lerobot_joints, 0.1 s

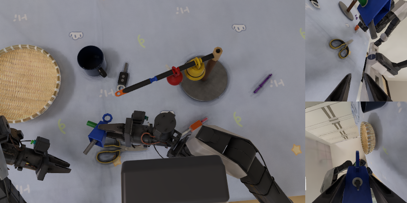R joints 52 136 -64 -78 28 88, 294 163 170, 18 98 3, -22 7 -97, 44. L joints 22 115 -59 66 -45 89, 200 290 110, -28 -79 -55, -58 -32 75, 26. Camera 168 32 1002, 23 -2 -97, -8 -100 0
{"right_j1.pos": 52.0, "right_j2.pos": 135.9, "right_j3.pos": -63.5, "right_j4.pos": -77.9, "right_j5.pos": 28.4, "right_j6.pos": 87.8, "right_grip.pos": 47, "left_j1.pos": 21.8, "left_j2.pos": 115.0, "left_j3.pos": -59.2, "left_j4.pos": 65.8, "left_j5.pos": -45.0, "left_j6.pos": 88.9, "left_grip.pos": 28}

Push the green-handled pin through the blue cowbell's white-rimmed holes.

{"right_j1.pos": 53.6, "right_j2.pos": 135.1, "right_j3.pos": -63.4, "right_j4.pos": -78.6, "right_j5.pos": 22.8, "right_j6.pos": 79.8, "right_grip.pos": 0, "left_j1.pos": 21.8, "left_j2.pos": 115.0, "left_j3.pos": -59.2, "left_j4.pos": 65.8, "left_j5.pos": -45.0, "left_j6.pos": 88.9, "left_grip.pos": 28}
